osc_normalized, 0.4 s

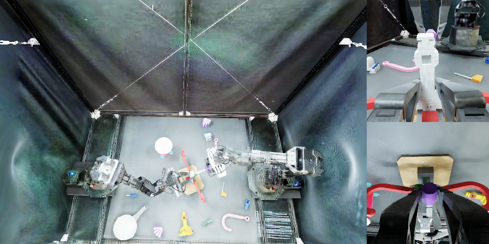R 35 -123 151, -10 25 -96, -93 -37 0, 19. L 8 -38 107, 38 -92 -13, -92 -38 -2, 18. Camera -219 16 1240, 44 -1 -90, 1 -100 1

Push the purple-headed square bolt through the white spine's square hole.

[0.004, 0.014, -0.009, 0.005, -0.006, -0.001, 1.00, 0.001, -0.007, -0.013, -0.006, 0.003, 0.004, 0.78]
